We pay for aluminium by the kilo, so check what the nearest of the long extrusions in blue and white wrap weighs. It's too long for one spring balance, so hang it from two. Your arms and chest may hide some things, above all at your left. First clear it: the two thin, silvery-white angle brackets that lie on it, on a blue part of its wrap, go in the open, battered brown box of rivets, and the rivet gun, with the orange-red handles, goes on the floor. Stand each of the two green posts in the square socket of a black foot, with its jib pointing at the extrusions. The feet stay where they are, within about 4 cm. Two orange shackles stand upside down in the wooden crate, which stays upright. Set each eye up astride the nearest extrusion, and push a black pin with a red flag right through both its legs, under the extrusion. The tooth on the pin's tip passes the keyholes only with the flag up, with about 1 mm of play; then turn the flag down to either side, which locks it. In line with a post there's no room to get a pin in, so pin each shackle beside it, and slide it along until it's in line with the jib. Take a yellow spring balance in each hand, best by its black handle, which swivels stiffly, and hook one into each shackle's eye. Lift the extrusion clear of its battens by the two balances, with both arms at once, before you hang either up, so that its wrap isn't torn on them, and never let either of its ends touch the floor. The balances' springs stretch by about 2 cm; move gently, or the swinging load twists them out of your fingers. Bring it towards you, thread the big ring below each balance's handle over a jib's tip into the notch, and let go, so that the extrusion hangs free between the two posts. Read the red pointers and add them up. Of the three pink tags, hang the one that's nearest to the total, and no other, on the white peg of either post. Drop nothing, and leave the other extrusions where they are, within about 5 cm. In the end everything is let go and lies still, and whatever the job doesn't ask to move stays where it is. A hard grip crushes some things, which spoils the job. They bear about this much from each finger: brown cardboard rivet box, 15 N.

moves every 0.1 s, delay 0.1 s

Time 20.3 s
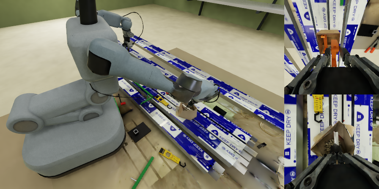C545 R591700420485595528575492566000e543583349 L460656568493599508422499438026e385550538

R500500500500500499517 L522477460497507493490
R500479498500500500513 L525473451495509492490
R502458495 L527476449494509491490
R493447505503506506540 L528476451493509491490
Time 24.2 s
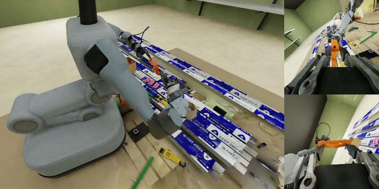C545 R533630451461477589529589536065e519603318 L516614460562524425425545452026e385567537

R500499501500500500472
R500500500500500500483
R500500500500500500483
R500500500500500500483
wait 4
L500500500500500500522
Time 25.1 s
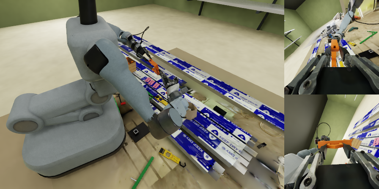C545 R533630451461476589529589536050e519603318 L516614460562523425425545452026e385567537

L500500500500500500522
L500501500500500500517
L500501500500500500505
hold
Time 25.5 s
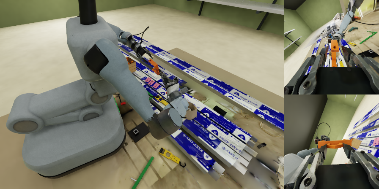C545 R533630451461476589529589536050e519603318 L516614460562523425425545452046e385565537

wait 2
L486497516
L472493531501500501500
R496511480497499488490 L464517531509499510474
R491522459493497476490 L460539519514498517474
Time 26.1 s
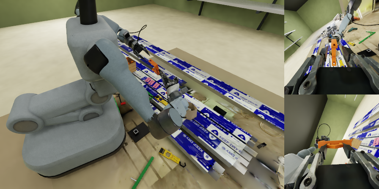C545 R532631450459479589532588536050e519601317 L509613468562526426424545453042e386548538

R494525449491496472490 L458549505515499520482
R493522451492495472490 L461553500515499520495
R494521453492494472490 L463552499514500518500
R496523455491493473490 L464552499513500517500
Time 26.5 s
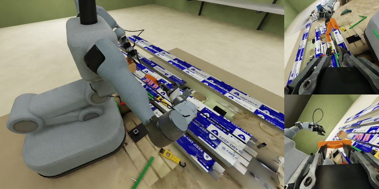C545 R529642430451509587563572528050e517589305 L493634473552557437415533460021e391527536

R499522458490492473490 L465553501512500515500
R501523460490491473490 L467552500510501513500
R504522464490491474490 L468552502509501512500
R505523467489490475490 L469552503509500511500
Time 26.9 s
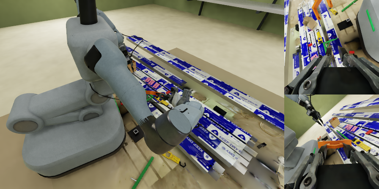C545 R529653412452542577584546528050e514577296 L479656474537578449408521466021e391534538

R507524471489489475490 L469553506509500510500
R509524475489489475490e493491492 L469553506507500509500
R510525479488488476490e495496495 L469554509507500507500
R511525482487488477490 L469554510506500506500
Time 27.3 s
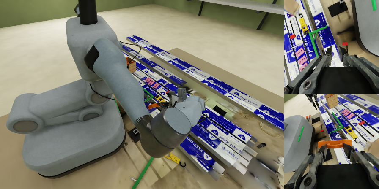C545 R533665399462572558591518536050e511571292 L466678477526588459406513470021e386552538

R513526487487487477490 L466555509505499506500
R513527489486486478490 L466556510505499505500
R512528494486486479490 L465556511504499503500
R512528496486485479490 L465556512504499502500
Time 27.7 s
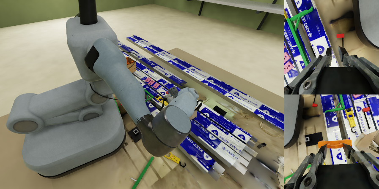C545 R540677391482592534585497552050e513572293 L453700480520592466405510471021e379568533

R504515500492491489490 L462556513504499502500
R497503504 L462556512503499501500
L475534509
L488512505
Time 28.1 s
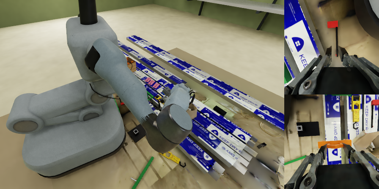C545 R542683391492597524579491561050e515574296 L440721484520593470405511471021e374578528

L501501503e497501497
L501500502e497501497
hold
hold
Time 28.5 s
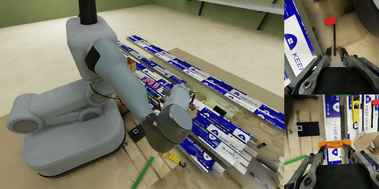C545 R542683391492597524579491561050e516575296 L439722484520594471405511471021e373580526

hold
R499510499 L502513496
R499519499501501500490 L503525491500499500500
R499521499 L503526489
R500517499499501501490 L502522494
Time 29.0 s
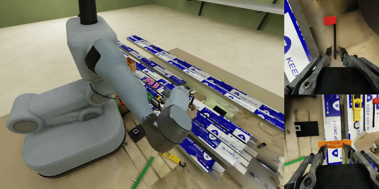C545 R542687391493597524579491561050e516576297 L440728482520594471405511470021e372586523

R503513502498500503490 L503515497
R505511503496500505490 L502511497
R507512503497500505490 L501507498
R506514502498500503490 L500505498
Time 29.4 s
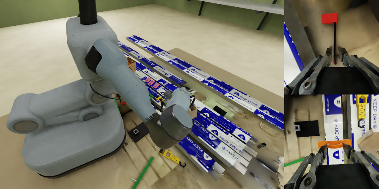C545 R542693392487597521579497561050e519580301 L441734481520594471405511470021e373592520

R503524498 L499503499500500500479
R501531499 L499501499500500500479
R500529498 L500501499500500500489
R500522497 L500501499500500500493
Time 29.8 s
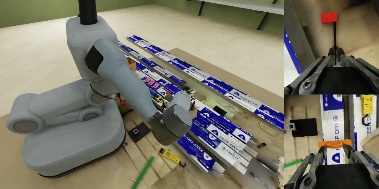C545 R543702392486597520579499561050e521585306 L441735481520594471405511470008e373593519

R501512498 L500500499500500500493
R500505499e497506501 L499500499500500500493
Re497505500
hold
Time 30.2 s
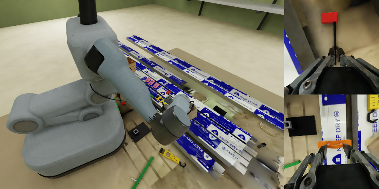C545 R544706392486597519579500561050e520588307 L441735480520594471405511470008e373593519

hold
hold
R500500500500500500521 L500479499
R500500500500500500521 L500458499
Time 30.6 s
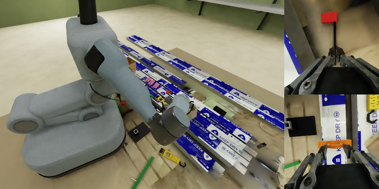C545 R544706392486597519579500561051e520588306 L441734481520594472405511469008e373591520

R502478497501501500516 L516445499504507492493
R503457495501502501505 L528444495507512486493
R492452514509508503463 L534446491509516482493
R475457535518513506463 L539449493512519479493
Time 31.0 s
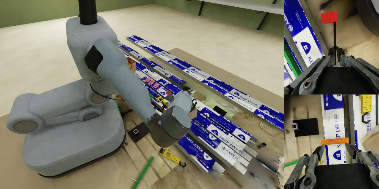C545 R544696392485596523582499557064e518583302 L447714482529593477405525482008e374576528

R462466541520516509473 L541452493512520479493
R462470543520518510491 L541454493511520480493
R461472546519518511500 L543456495511521479493
R461474546518518512500e480509489 L544458496510522479493
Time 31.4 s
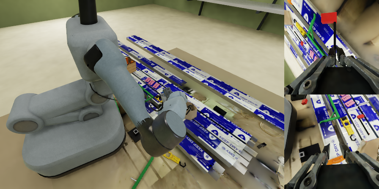C545 R531681410483583554594497534032e511580295 L465695482551584482417554516008e378566533

R462474548517519513500e480516493 L546460498510522480493
R462475550516520514500 L549461501511522480493
R463476551515520514500 L551461502510521479493
R462476552514520513500 L551463504510521479493
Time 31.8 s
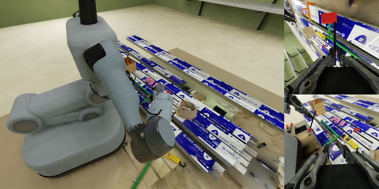C545 R519671430490564576599510505032e504586293 L484679480567569474447570549008e381562535

R463477552512520512500 L551465506511521479493
R463476553511520512500 L552464506511521478493
R476484532507511507500e479531511 L552463507511520479493
R487493510502503503500e488512503 L552463507512519479493
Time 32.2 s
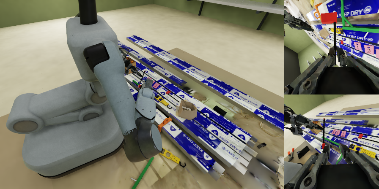C545 R507662450504550586594526480032e497600297 L504664479575552459490571570008e381568534

L533476507507511487493
L512492507502502496493
L501500502e498504498
Le497504497
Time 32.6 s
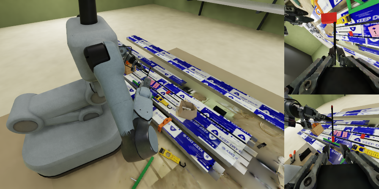C545 R505662451505550587594527479032e495602297 L514657481576544452510565576008e381575533

hold
hold
hold
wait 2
R500509517501501501500
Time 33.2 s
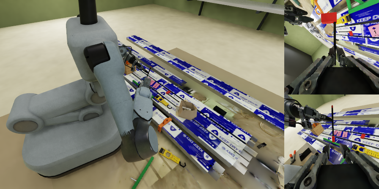C545 R505661451505550587594528479032e494603298 L514657481576544453510565576008e381576532

R500517534502502503500
R501519533
R503518524
R503512514
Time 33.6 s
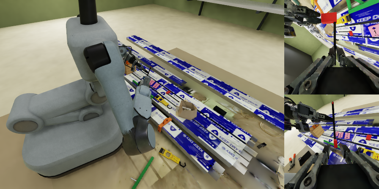C545 R505666462505548588592531478032e494612306 L514657481576544453510565576008e381576532

R501508507
R501505502499500499467
R500503500499500499467
R500501500500500500479
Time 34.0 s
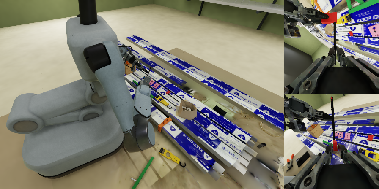C545 R506668465506548587592530477016e494616310 L514657481576544453510565576008e381576532

R500501500500499500489
R500501500500499500489
R500501499500500500489
hold
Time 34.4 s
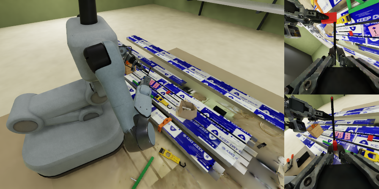C545 R506669465505548587593530477012e494616310 L514657481576544453510565576008e381576532

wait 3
L500500500500500500522
L500500500500500500522
L500500500500500500517
L500500500500500500505
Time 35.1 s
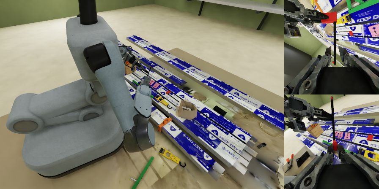C545 R506669465506548587593530477012e494615310 L514657481576544453510565576026e381575532

hold
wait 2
L484493512500499501500
L468485523499498501500
R499511478492499501490 L471502538500491509518
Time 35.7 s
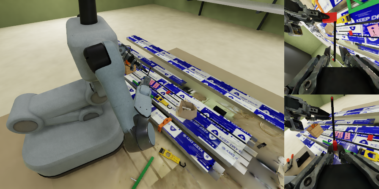C545 R506669465506548587593530477012e494615309 L511654485577543453509566575028e381569534

R499522455484497501490 L480522546499484517518
R500523446482497501490 L489530550498479519512
R499520448483498501490 L494534552498477520500
R497518447483498501490 L494529555498476520500
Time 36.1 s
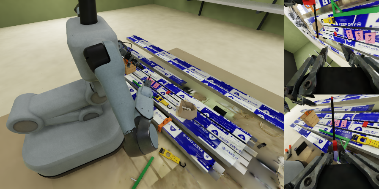C545 R504679447501567574593527474012e496607302 L503662504574561472474565571045e387550538

R495518446484498502490 L496521559498476518500
R493516447486499502490 L493515560497476517500
R492517445486500501490 L491511561497474517500
R489516445486500501490e507469484 L487506563497474517500
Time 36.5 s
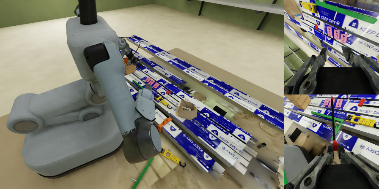C545 R502687424498582557592523470012e497597295 L499672527560580493433555550045e385553538

R488515445487500502490e508468486 L486502562496475516500
R488515445488501502490 L482499565497474516500
R489516444488503501490 L480496564497473514500
R487517444489504502490 L476495563497474513500
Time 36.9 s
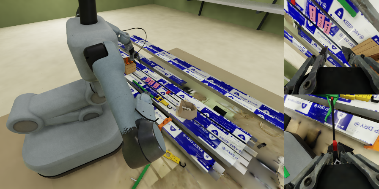C545 R498694401497591540591519464012e498585289 L490675551537593506408535517045e384562537

R488518444490505502490 L472495562497474513500e505534496
R492521444490508500490 L468495559498473512500
R494523443489511499490 L466495557498473511500
R499528445490516498490 L461498555498474510500
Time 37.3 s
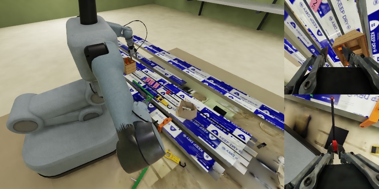C545 R494702379499596527587514452012e495577285 L477673574514598512403516480045e386574535

R505532448491520497490 L459502552499473509500
R514537455491524495490 L455504549499473510500
R521540464492527494490 L454505547499474509500
R515524481496516496490 L472503529500484505500e511501504
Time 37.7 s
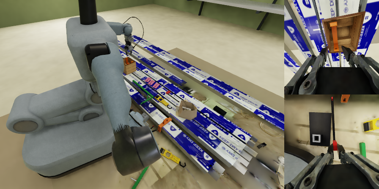C545 R497716360510599513567502426012e493578284 L460674594495599512416502445045e391580535

R507508492499504498490 L489501511500494501500e504495503
R503500500 L498500502
R502500500 L498500502
R502500500 L499499501
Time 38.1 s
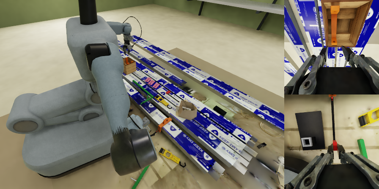C545 R500720356514599510561499421012e491582284 L456675598491599511422500438045e393581536

R503499500
R502499500
hold
hold
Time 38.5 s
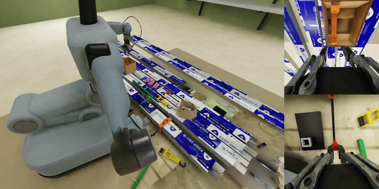C545 R500720356514599510561499421012e491582284 L456674599491599511422500438045e393581536

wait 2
R502504501 L497515504
R504508502499499501490 L494529507500501501500
R505506503 L493533503
R506502503 L496527502
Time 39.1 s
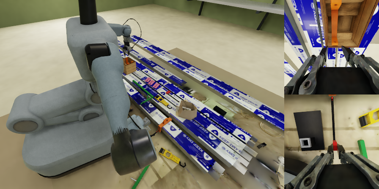C545 R501722357513599509561499421012e491583285 L454681600491599511421500438045e395584536

R506501504 L498517503e506502501
R507501506 L499513501e504498502
R510500508 L498507502
R512500508 L499505501
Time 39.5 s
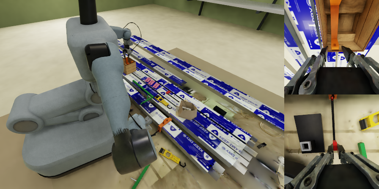C545 R503722359513599509562499421012e491584286 L454688601491599511421500438045e397586535

R508500505 L501503500500500500464
R503501501 L501502499500500500464
L500501499500500500474
L500501499500500500484
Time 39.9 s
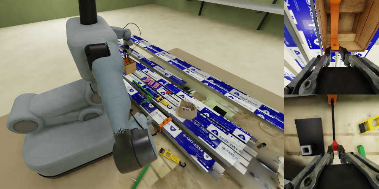C545 R506722360513599509562499421012e492586286 L453689601491599511422500438026e397585536

L501501499500500500484
L501501500500500500484
L500501500
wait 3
R506500505 L500479500
R511500510 L500458500
R523499518 L502442504
R532499523 L503442503
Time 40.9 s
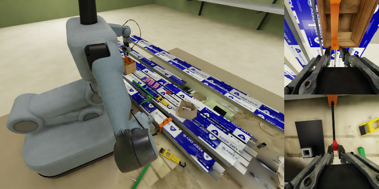C545 R508722363512599509562499421012e492588288 L453679601490599510422499437026e395580537

R537499526 L503445501
R536499525 L502444502e491467505
R529499519 L503465502e495476504
R523499515 L501486502
